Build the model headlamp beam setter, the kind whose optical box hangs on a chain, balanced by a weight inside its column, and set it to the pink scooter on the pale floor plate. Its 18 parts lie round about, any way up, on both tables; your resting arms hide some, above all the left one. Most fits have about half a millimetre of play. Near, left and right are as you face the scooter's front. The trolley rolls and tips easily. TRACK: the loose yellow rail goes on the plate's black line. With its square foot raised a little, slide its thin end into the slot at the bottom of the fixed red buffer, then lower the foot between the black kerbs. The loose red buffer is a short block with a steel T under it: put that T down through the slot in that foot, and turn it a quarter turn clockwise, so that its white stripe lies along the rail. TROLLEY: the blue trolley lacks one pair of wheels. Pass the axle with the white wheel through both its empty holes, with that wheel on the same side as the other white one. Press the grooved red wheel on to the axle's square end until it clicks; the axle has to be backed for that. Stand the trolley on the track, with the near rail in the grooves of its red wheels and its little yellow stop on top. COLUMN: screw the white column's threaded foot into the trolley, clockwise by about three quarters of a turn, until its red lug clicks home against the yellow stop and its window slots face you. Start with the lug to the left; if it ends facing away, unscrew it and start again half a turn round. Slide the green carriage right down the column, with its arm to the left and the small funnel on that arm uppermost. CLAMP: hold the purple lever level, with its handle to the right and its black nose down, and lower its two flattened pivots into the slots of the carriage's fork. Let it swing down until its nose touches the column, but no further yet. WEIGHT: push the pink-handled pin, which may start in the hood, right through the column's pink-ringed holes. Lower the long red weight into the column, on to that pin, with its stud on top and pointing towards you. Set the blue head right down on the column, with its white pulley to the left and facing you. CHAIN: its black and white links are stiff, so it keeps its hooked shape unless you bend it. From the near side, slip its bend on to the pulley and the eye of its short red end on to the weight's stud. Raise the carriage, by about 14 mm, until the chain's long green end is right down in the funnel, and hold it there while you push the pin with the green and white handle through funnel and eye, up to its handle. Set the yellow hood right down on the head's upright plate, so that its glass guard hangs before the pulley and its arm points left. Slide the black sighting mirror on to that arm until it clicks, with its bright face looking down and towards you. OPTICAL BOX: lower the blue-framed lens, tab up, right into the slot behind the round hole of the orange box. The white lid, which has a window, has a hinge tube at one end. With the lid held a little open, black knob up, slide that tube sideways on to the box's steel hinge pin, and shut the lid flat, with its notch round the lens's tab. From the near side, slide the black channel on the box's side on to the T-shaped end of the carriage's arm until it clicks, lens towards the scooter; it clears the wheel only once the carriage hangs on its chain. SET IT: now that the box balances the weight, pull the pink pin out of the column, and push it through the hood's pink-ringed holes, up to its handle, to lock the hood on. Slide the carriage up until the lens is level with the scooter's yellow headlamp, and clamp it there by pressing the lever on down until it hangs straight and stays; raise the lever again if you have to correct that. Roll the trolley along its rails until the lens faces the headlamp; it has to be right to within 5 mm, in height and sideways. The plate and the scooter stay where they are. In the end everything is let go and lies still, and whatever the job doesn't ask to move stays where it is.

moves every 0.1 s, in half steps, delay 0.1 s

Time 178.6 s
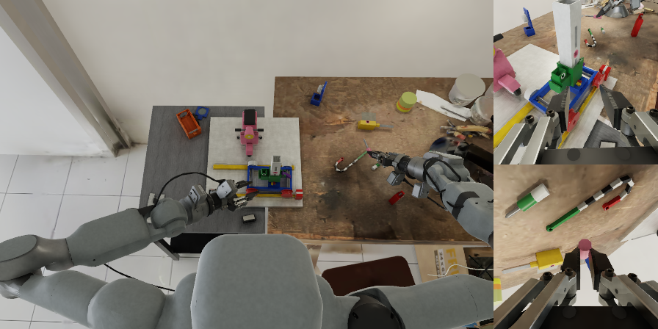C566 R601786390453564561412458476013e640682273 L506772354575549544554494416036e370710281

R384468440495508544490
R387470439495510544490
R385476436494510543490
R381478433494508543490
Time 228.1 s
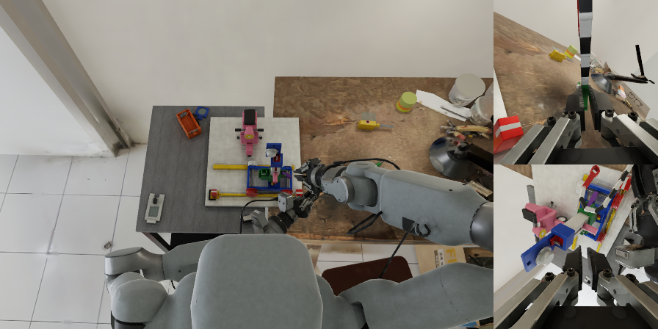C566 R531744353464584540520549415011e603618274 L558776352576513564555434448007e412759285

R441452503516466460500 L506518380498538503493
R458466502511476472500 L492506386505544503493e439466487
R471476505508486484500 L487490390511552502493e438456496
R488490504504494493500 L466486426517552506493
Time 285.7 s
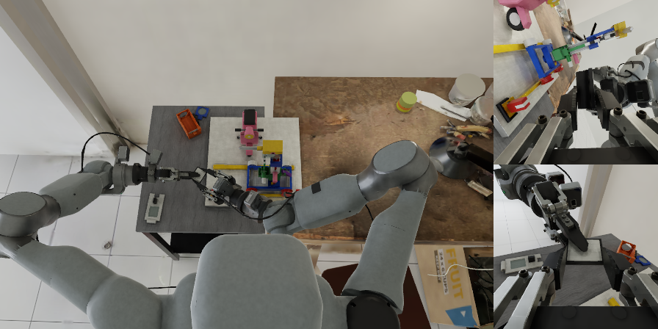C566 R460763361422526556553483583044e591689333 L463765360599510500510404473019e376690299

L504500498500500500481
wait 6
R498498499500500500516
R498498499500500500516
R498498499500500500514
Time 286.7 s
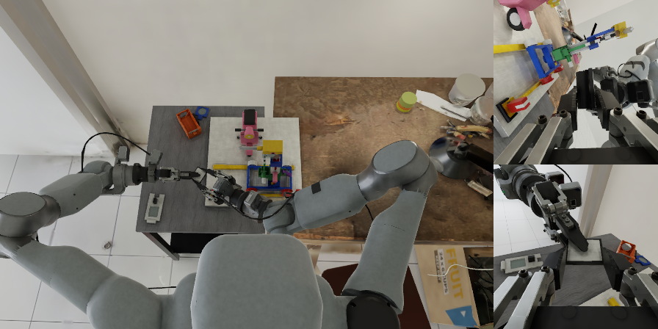C566 R460763361421526556553483583049e591689333 L463765360599510500510404474019e376690299

R503506499498502499505
R504506500
R502506501
R503506502
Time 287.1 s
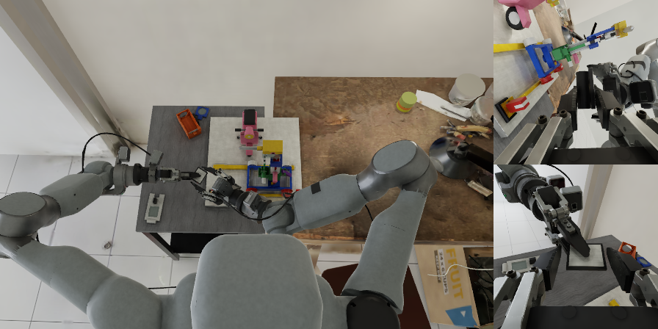C566 R459762360421526556554483583058e591689332 L463765360599510500510404474019e376690299

R503506502
R503508502
R503508502
R503506502
R506506499
R509504497
R524500489
R536496485
R549484484494502487500e537442479
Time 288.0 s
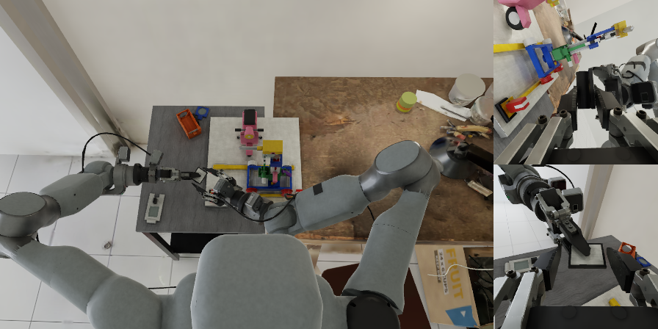C566 R461761359421525556554483583058e593687331 L463765360599510500510404473019e376690299

R555470485488502478500e545410470
R562438492482500465500 L500498500503502502490
R569424499475498453500 L502498501505502503490
R573398511476494452500 L507490504518504509490
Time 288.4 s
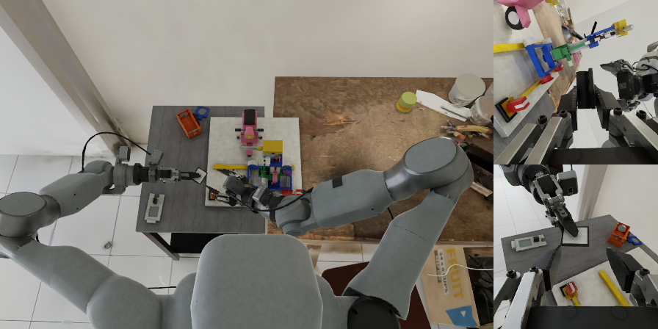C566 R475754356432553550549483585058e602665321 L464765360599512500511405472019e375689298

R581398521475494451500 L510486506530506517490
R582410531478494457500e518394412 L514474511536508521490
R576416541480492464500e498416432 L517472511539510520490
R574438540482492469500 L518472509538508519490
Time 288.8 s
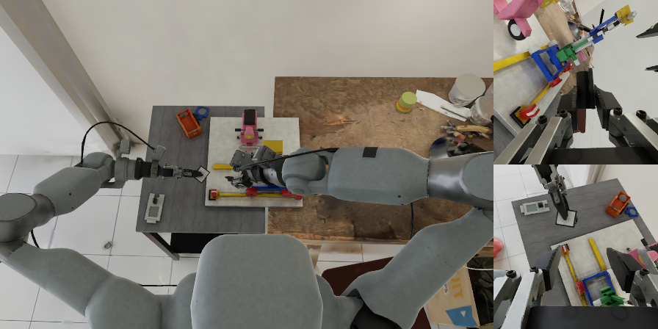C566 R489740356448579534538486591058e607642306 L465763361597525498521415452019e374685295

R570446543485492471500 L516476508535508520490e486486467
R575460539483490475500e461440472 L517474506534508517490e486490467
R577462540483488475500e447438478 L520470510536508518490
R588468552486486477500 L519472507538510519490
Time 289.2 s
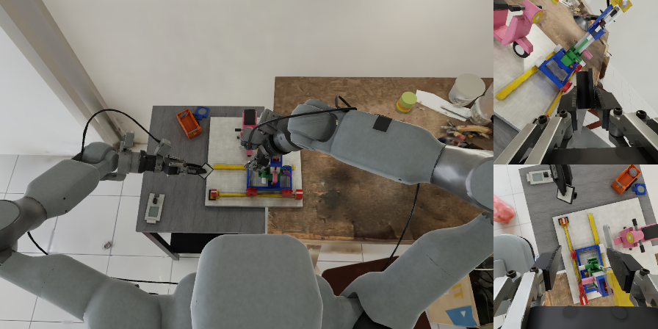C566 R502731361462591517526492596058e602631300 L468760363592539501529433431019e371681290

R588472552487482480500 L521470509541510521490
R584482551488480485500e452472505 L521470511546510525490
R576490549493478488500e451476509 L525464509549512527490
R559496538498488492500 L528462508551514528490
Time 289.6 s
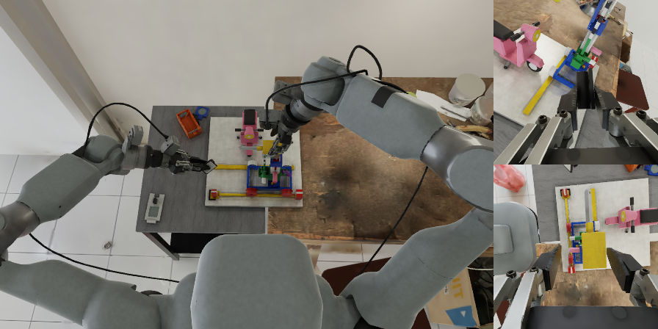C566 R517726368473596503508499600058e594625300 L471756365584554509533463413019e369678284

R533498523499496497500 L528462508553514529490e489502469
R512504508 L528462508553514529490e490506472
R507506504e478488500 L529462507551514528490
R503504502e474484495 L529466507553514529490
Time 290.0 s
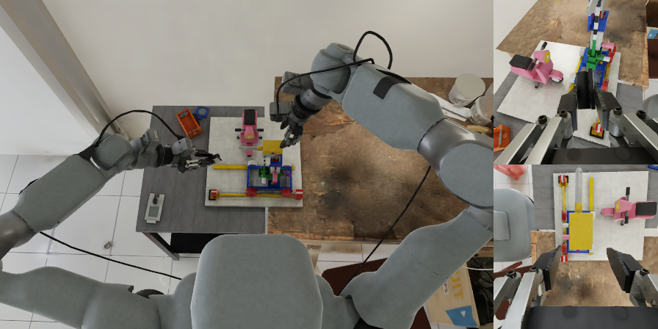C566 R522726371474597501503500600058e590623300 L476749369570566527527510404019e367677279

R508502505 L526466507553514529490
R507500504 L528466504551514528490
R505500503 L527466506553514529490
R503500502 L529472502547512527490
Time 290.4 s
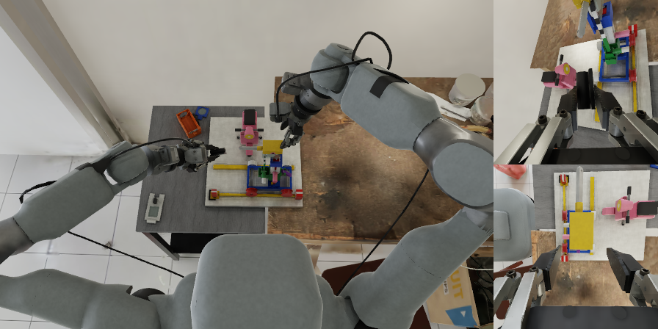C566 R523726372475597501503499600058e588622300 L479743372560567545514546412019e367675277

R503502502e483490496 L531476501541512524490
R503502502e481490497 L532484499527508517490e506500520
R507502504 L528492497517504511490e507500523
R505500503 L524496496508504505490
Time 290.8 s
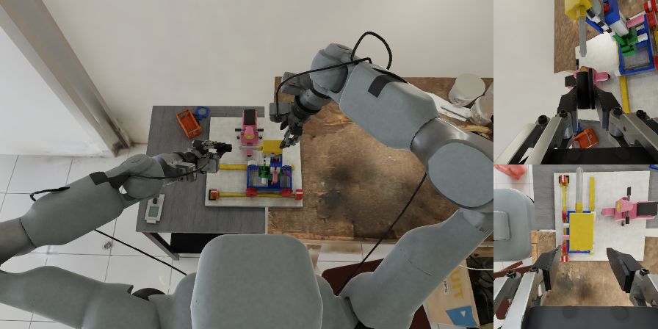C566 R523726372475597501503499600058e586620299 L485738373553562559499569428019e368674280

R503500502 L515500495
R503500502 L504502500
R503500502
R503502502
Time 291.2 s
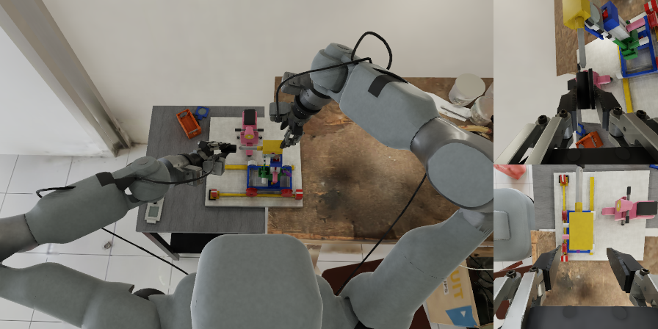C566 R523726372475597501503499600058e586620299 L487738372553562558497570429019e369673282

R503500502
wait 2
R493512500
R481524500501500498500
R474536495502500497500
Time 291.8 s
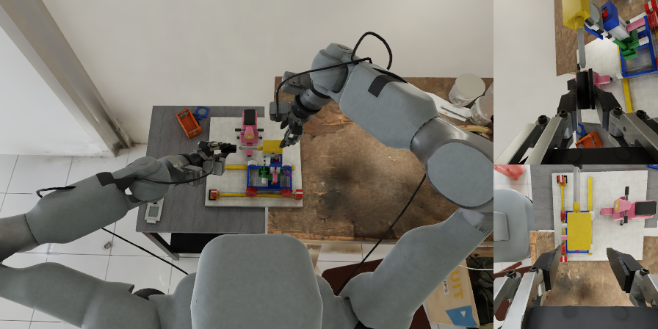C566 R522727372475597502504498600058e585620300 L487739372553562558498570428019e369673282

R472534492
R478530490501500498500
R487520494
R492518495
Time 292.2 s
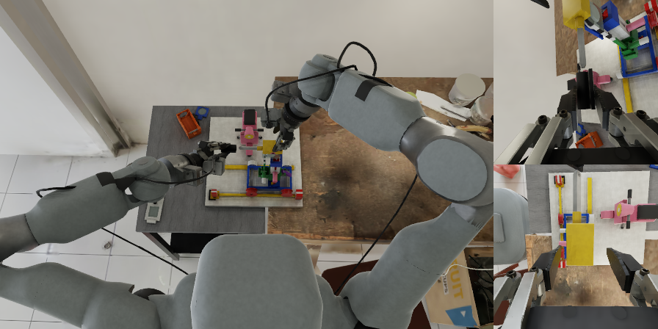C566 R518732372477597504504496600058e583621302 L487739372553562558498570428019e369673282

R494520498
R493520496
R495516497
R495512497
